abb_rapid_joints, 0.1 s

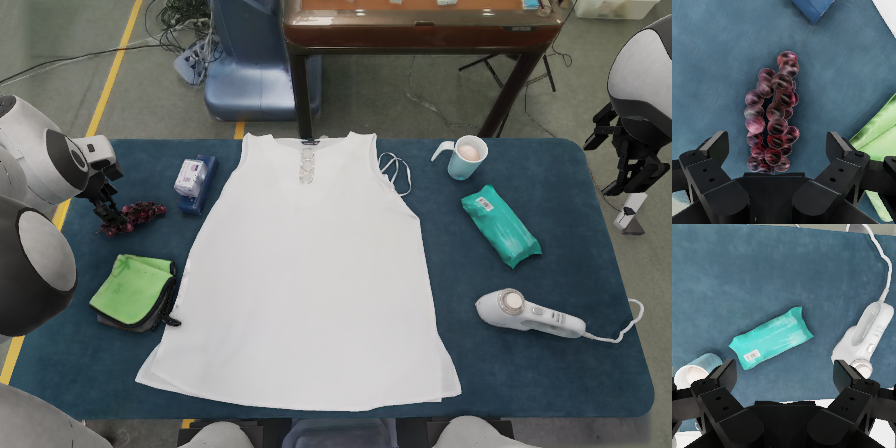R joints -6 -7 -16 -123 -3 114 24, 466 -444 306, -5 -1 -100, -100 -2 5, 85. L joints 13 26 15 -116 -10 140 49, 529 519 82, -2 -1 -100, -87 -50 3, 85. Camera 151 3 837, 39 0 -92, -2 -100 -1
T_ROB_R: MoveAbsJ [-6.0,-6.6,-15.5,-122.9,-3.4,114.1,24.1], vmax, fine, tool0;
T_ROB_R: g_MoveTo 84.9;
T_ROB_L: MoveAbsJ [12.5,25.9,14.7,-116.4,-9.9,139.8,48.7], vmax, fine, tool0;
T_ROB_L: g_MoveTo 84.9;

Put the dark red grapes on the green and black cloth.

T_ROB_L: MoveAbsJ [13.5,28.1,14.0,-115.0,-10.6,141.7,50.4], vmax, fine, tool0;
T_ROB_L: g_MoveTo 85.0;
